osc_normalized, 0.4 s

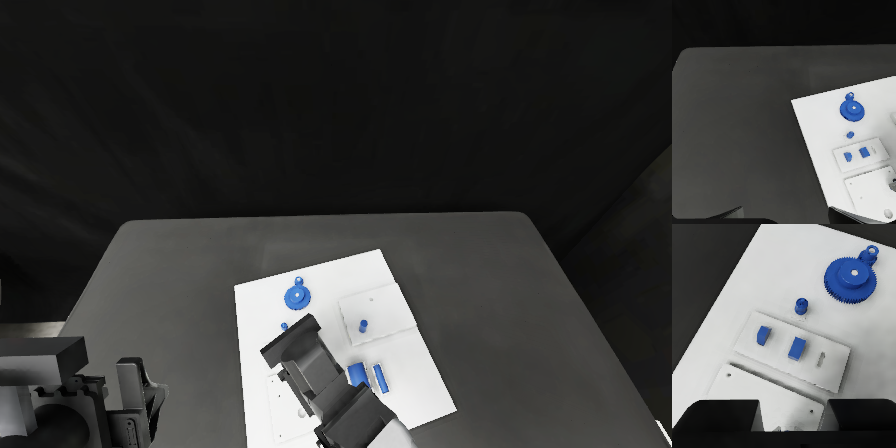R 378 26 36, 49 35 -80, 59 -81 1, 10. L 341 243 228, 76 -2 -65, -3 -100 0, 74. Camera 269 -7 642, 63 -4 -77, -6 -100 1

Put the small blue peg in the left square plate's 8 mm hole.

[0.049, 0.038, 0.133, 0.055, -0.075, 0.000, 0.23, 0.000, 0.000, 0.000, 0.000, 0.000, 0.000, -0.99]
